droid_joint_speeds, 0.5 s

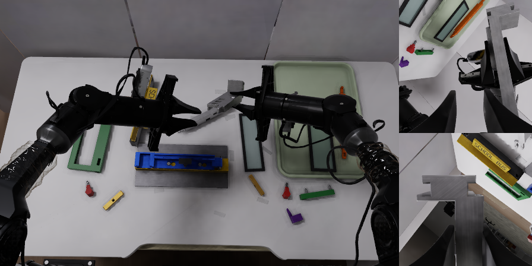R joints 8 100 -63 82 51 23, 391 -81 240, 36 83 -43, -78 2 -62, 21. L joints -19 97 -68 -72 55 -25, 331 15 272, 14 -88 -46, 65 -27 71, 23. Camera 32 2 929, 37 0 -93, 2 -100 1

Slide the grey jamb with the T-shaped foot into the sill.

[0.00, 0.00, 0.00, 0.00, 0.00, 0.00, 1.00, -0.04, 0.01, -0.02, -0.17, -0.15, -0.19, 0.77]
